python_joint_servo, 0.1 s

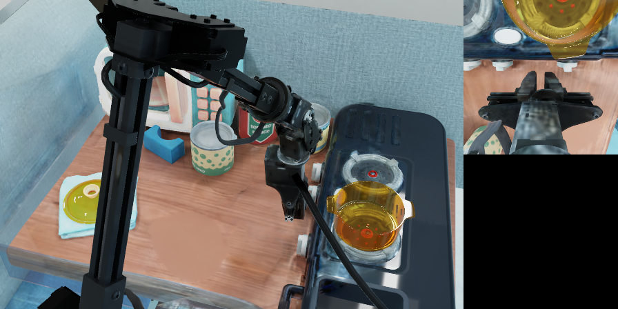R joints -17 22 21 0 41 -112, 318 -106 49, 4 -8 -100, -100 -9 -3, 13. Camera -206 -194 626, 70 24 -68, 32 -95 0
arm.servo_j([-0.297, 0.388, 0.371, -0.006, 0.723, -1.959])
arm.gripper.move(0.013)

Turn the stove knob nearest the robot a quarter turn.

arm.servo_j([-0.306, 0.398, 0.387, -0.010, 0.708, -1.964])
arm.gripper.move(0.012)
